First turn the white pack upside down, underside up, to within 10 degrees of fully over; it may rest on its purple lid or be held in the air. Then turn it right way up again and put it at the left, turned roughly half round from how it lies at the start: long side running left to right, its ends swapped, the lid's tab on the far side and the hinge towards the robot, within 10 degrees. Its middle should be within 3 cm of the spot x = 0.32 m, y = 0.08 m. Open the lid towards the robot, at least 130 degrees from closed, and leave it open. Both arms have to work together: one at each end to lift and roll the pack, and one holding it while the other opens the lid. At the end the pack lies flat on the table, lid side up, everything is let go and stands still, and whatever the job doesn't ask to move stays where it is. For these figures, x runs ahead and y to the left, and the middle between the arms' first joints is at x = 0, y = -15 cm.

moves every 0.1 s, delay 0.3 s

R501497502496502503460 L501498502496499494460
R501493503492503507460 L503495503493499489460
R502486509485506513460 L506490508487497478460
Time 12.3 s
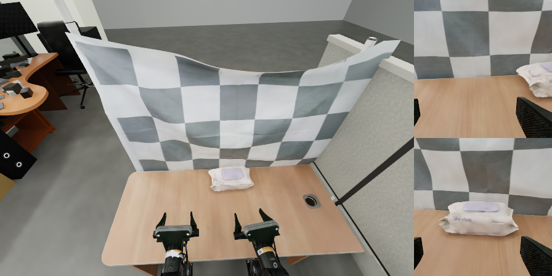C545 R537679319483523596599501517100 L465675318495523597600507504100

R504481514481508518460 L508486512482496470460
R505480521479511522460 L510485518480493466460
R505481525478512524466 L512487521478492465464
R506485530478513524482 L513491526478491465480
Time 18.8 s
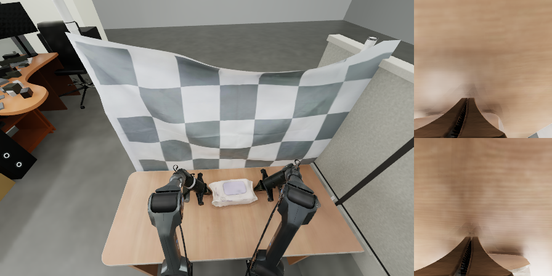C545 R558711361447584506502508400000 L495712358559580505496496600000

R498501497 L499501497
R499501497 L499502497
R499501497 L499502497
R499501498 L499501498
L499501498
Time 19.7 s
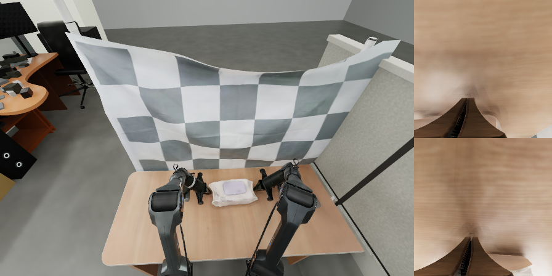C545 R558711360447585504503507400000 L494712358559581505497497600000

R496500511 L500500505500499500500
R493500510 L503500505
R491500506 L506500504
R490500502500500501500 L509500504
R489500501 L512500504
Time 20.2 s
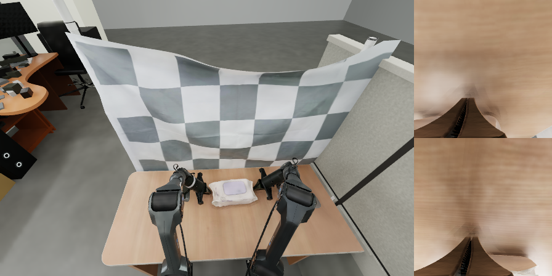C545 R557712362448585504504507400000 L494712358559581504496497600000

R486500501499500502500 L511500504
R482500500 L510499503
R476499497498498503500 L503498501
R470499494497498504500 L497497498
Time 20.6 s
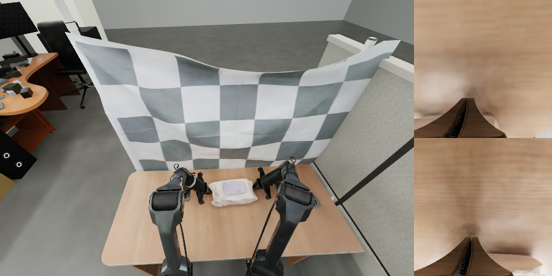C545 R556712363448585503505507400000 L495713358558581504495498600000

R462497491498497506500 L490496496504501499500
R457495488499496507500 L486494493505501499500
R454490487504496507500 L484489492510502499500
R454485488510497506500 L484485494515502499500
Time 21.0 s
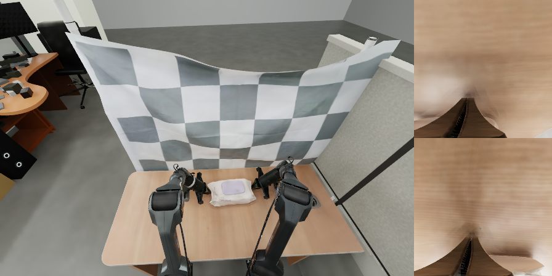C545 R552712362449586503505506400000 L492713358557582506494498600000

R455478490516497506500 L485478495520503499500
R457473491520498505500 L487473496522502499500
R459468492523498505500 L490469497524502498500
R461466493524498505500 L492467496525502498500
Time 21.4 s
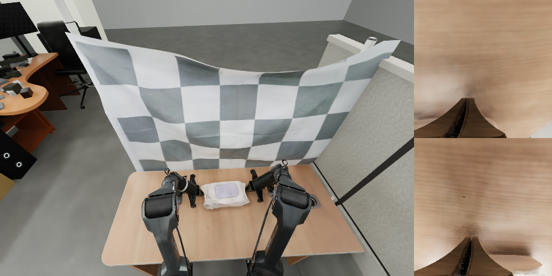C545 R543710358447584508507514401000 L482711355555582515495485599000

R464465492524498506500 L496466494525503498500
R467464491525497506500 L498466493525503497500
R472465487525497506500 L502467489525503497500
R475465484525496505500 L505468485525503497500
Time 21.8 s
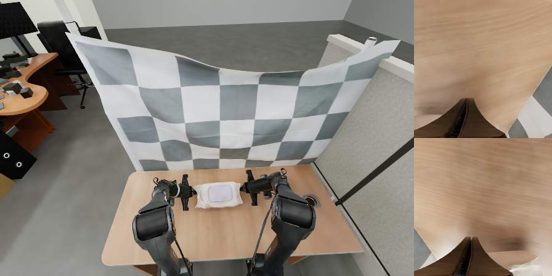C545 R535702356446579530506539408000 L475702354553576537496459591000

R481469480524496505500 L509471481524504497500
R486472477523496505500 L512473479523505497500
R489481477519496505500 L514481478519506497500
R491488478515496505500 L513488479516505496500
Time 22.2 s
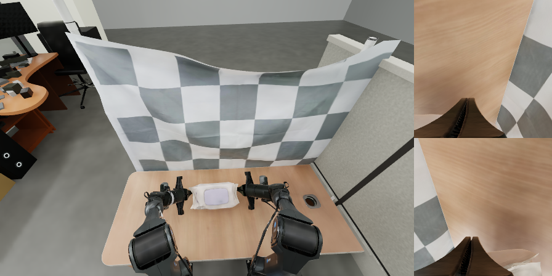C545 R531693352445567550506562422000 L470694350550566556496436577000

R494495481510495505500 L509495482511505496500
R496498485506496505500 L506498486507505496500
R495498489504496504500 L506496491504504496500
R504500494502499502500 L499498495502502498500
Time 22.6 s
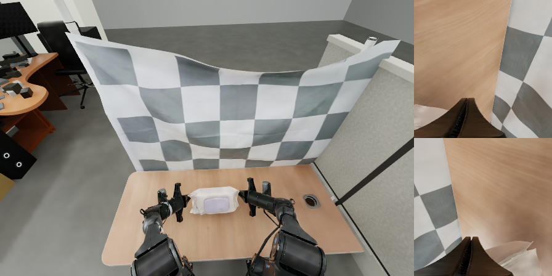C545 R532691346444559559506573432000 L471692344551557564498426567000

R509501498 L494500497
R510502498 L492501497
R510502498 L492501498
R510501499 L492501499
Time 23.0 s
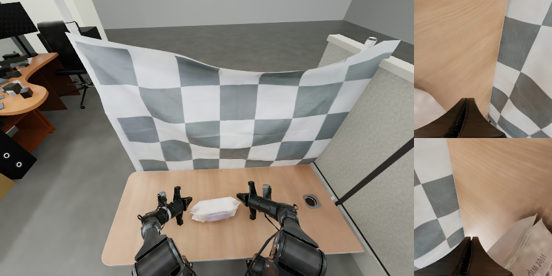C545 R531691343439554558505576435000 L471691341555552565497423564000

R510500500 L491500500
R508500500 L493499501
R505500500 L496499501
R503500500 L498499501
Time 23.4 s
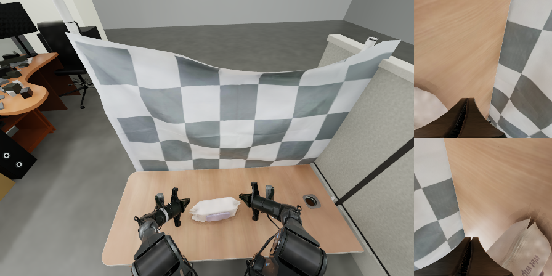C545 R534691342439554558504575434000 L469692340555552565497424565000

R502500501 L499499501
L499499501
L499499502
L499499502
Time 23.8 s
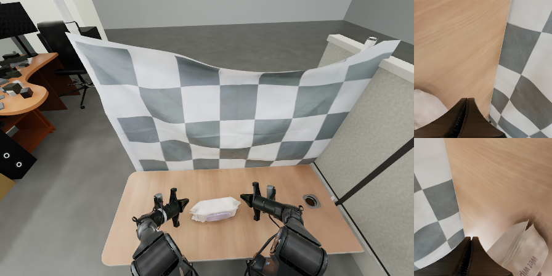C545 R535691342439554558504575434000 L468692340555552565497424565000

hold
hold
hold
hold
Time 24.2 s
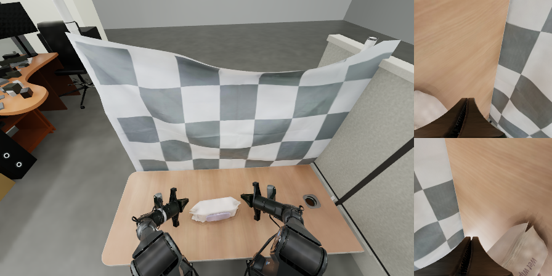C545 R535691342439554558505576435000 L468692340556552565498423564000

R502498500497500501540 L498497499502505504540
R505497500494500502540 L495494499505510509540
R508495499489499503540 L493491497509520517540
R509494498485498504540 L492490495512527522540
R508494496483497503540 L493490493513531526540
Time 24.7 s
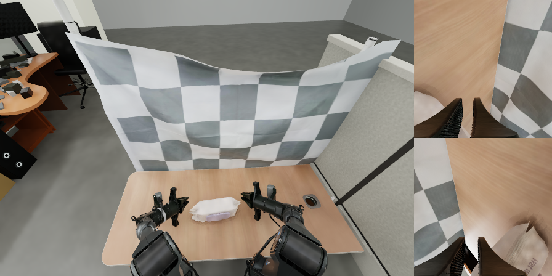C545 R536690343439555557505575434032 L467691340557553563504422562031

R507495495482497502537 L495490492514532527539
R506496494482498500520 L497491491513532529522
R505496494481499498507 L499491491514531530508
R502497494482500495500 L502491491514532531500
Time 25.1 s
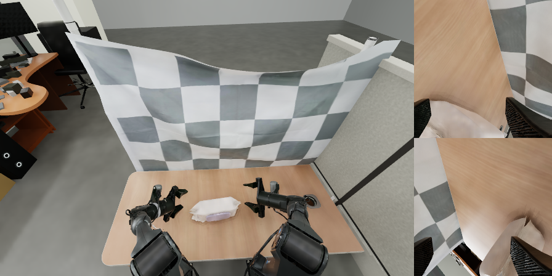C545 R540688343436561547505564423093 L464686340560560553542420543092

R501497494483501493500 L503492492514533530500
R499498493485502491500 L505493492513534529500
R499497493486503490500 L506494491513534528500
R497497493487504489500 L509495491512535526500
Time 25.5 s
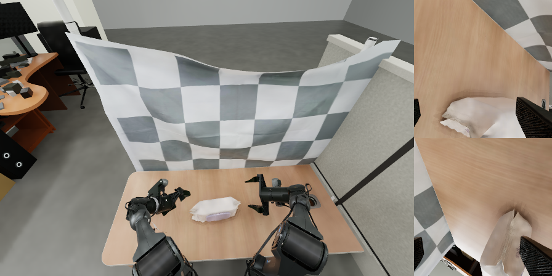C545 R541686342439572533509548413099 L465683338555572541577436509099

R496498493487504489500 L510496491512536525500
R494499493488504489500 L513497491511538523500
R493500493488504488500 L515499491510539522500
R490502492488503488500 L518502491508540520500
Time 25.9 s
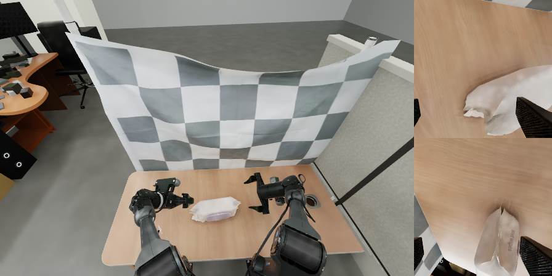C545 R540685340448582522512533406099 L468681335547583531587462468099

R488504492488503488500 L520504491507541519500
R485508492489503488500 L524509491507541517500
R482511492490503488500 L526514492507541516500
R479517494493503488500 L528522495508537515500
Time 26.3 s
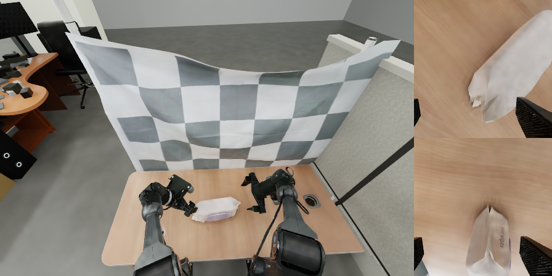C545 R537686338459591511514518403099 L475682332539590518568485428099

R477522496497503488500 L529529498509533513500
R478526498499502490500 L527534502508525510500
R479528499500502492500 L525535504507519508500
R483525501500501495500 L520530505505511505500
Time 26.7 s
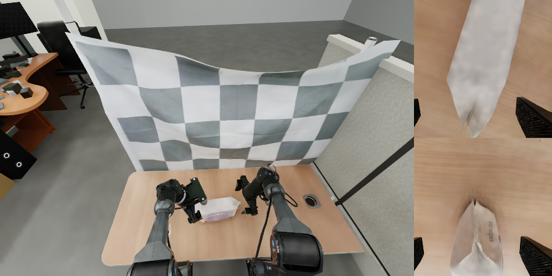C545 R530689334469595501515506401099 L484686328531595508534497406099

R487521501501501497500 L515524505503506503500
R493513502 L508515504502503502500
R497507502 L504508503
R499504502 L501504502
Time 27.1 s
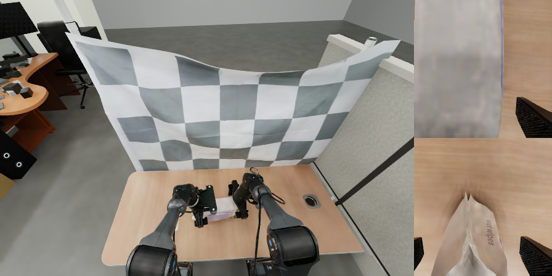C545 R523698333477597499516503401099 L493697328525597506512503401099

R500503501 L500503502
R501503501 L500503502
R501503501 L500503502
R500502501 L500503501
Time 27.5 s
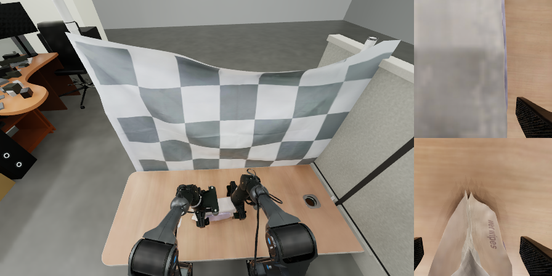C545 R522699333477597500516504401099 L494698328524597506510504401099

hold
hold
hold
hold
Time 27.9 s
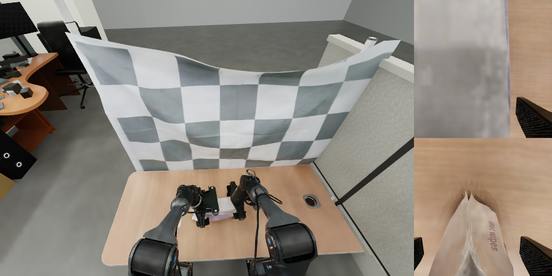C545 R522700333478598501515504401099 L494699329524597507510505401099

hold
R500500500500500500460 L500500500500499500460
R500500500500500500460 L500500500500499500460
R500500500500500500460 L500500500500500500460
R500500500500500500460 L500499500500500500460
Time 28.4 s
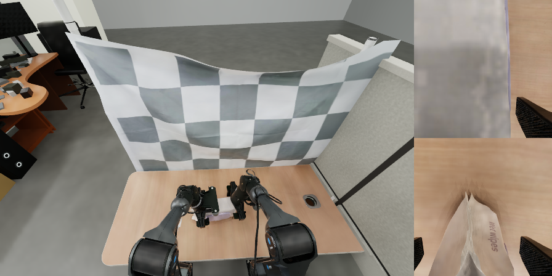C545 R522700333478598501515504401084 L494699329524597507510505401085

R500500501500500500460 L500499500500500500460
R500500500500500500460 L500499500500500500460
R500500500500500500460 L500499500500500500460
R500500500500500500460
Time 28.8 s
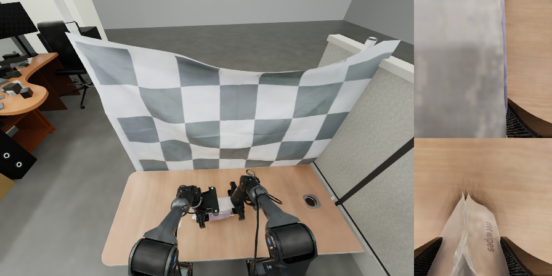C545 R522700333478598501515504401057 L494699329524597507511505401068

R500492500503500500490 L500492500503500500490
R500485500506500501490 L500485501506500500490
R500473501512501501490 L499473503512502501490
R499463503517503502490 L499464506518503502490
R499458506523504502490 L498459511523504502490
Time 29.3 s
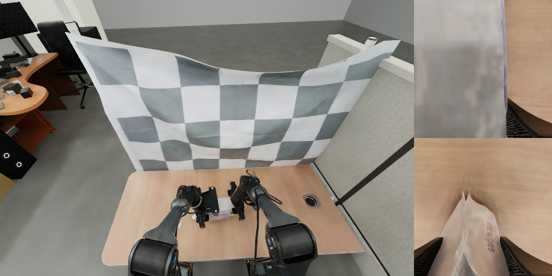C545 R522699333478598502515506401056 L494698328523597509511507401068

R498456509527505502490 L497457515527505502490
R498456514530505502490 L497458520530505502490
R498457518531504502490 L498459523532505502490
R498460521533503502490 L498461525533504501490
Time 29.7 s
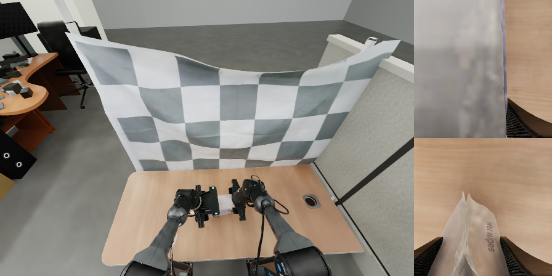C545 R521688333476594523510526404056 L493688330522594528506527404068

R498461523534502502490 L498462526534503499490
R499463525536500502490 L499464527535503499490
R500463526537499501490 L499464527537503498490
R500464526538499501490 L500465527538503499490
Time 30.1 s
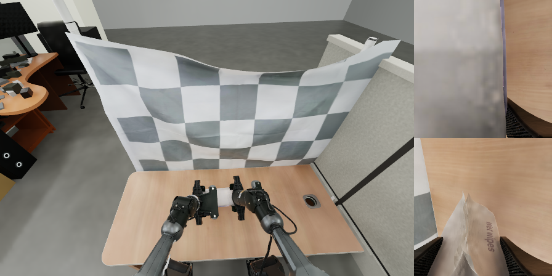C545 R521679337476584549506552415056 L492679335521583552502552415068

R500464525539499501490 L499465526540503500490
R499466523541499501490 L499467524541502501490
R499467521542500501490 L500467522542501502490
R500469517540500501490 L500469518540499502490
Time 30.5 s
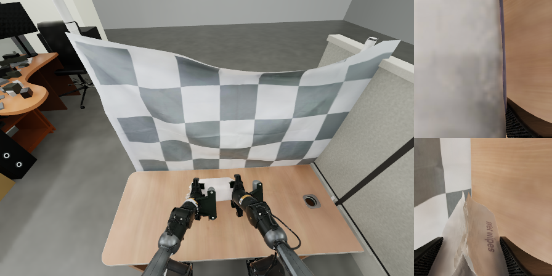C545 R520673344474559577505580440056 L492674342524558578501580440068

R501471514538501500490 L500472514538497503490
R500474510532501501490 L500476509533497502490
R499476506528500501490 L500477506529496502490
R499477504520500501490 L500478504520497501490
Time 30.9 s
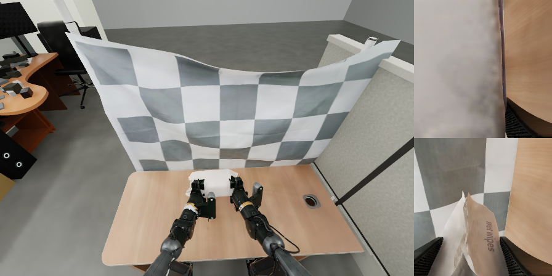C545 R520670349473530591503595469056 L492671347524530592499595470068

R499479503514500501490 L500479503514498502490
R499481502509500501490 L500482503510499501490
R499484502507500501490 L500485502507499501490
R499485502506499501490 L500486502507499501490
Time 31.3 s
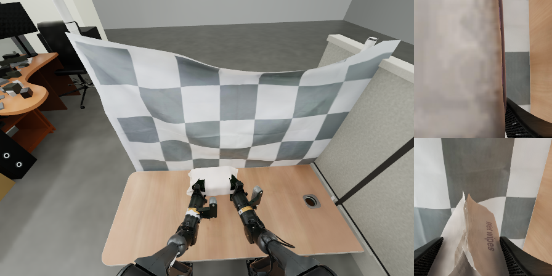C545 R520669351473510596502600490056 L492670348521509597498600491068

R499485502506499501490 L500486502507500501490
R499486501505500501490 L500487502506500501490
R499490501504500501490 L500490502504500501490
R499493501 L501493501
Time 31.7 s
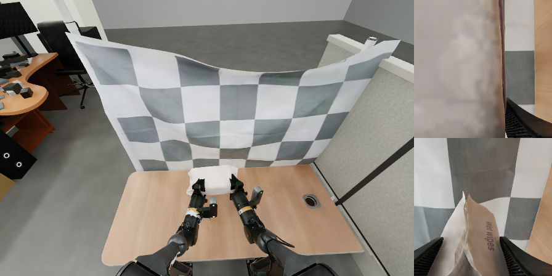C545 R520668351473507596502600493056 L492668349520507598498600494068

R499494501 L500495501
R499496501 L500496501
R499497500 L501498500
hold
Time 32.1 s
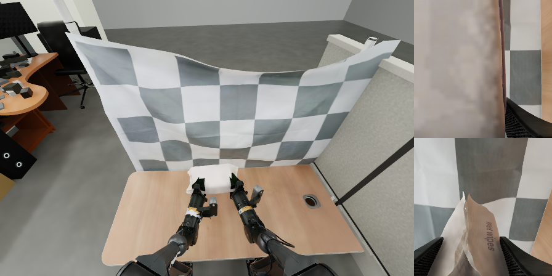C545 R520666351473504596502600496056 L492667349520504598498600497068

hold
hold
R500500499500500501540 L499501500
R501500498500500500540 L498501500
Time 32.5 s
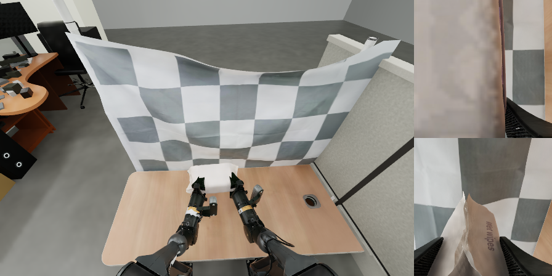C545 R520665352473503596502600497056 L492666349520503598498600498068

R504501494499501500537 L487501500499496499490
R508504489498503499516 L476500499499492495490
R514508482497505498500 L457502500496485482490
R522512476496507497500 L441507501492480470490
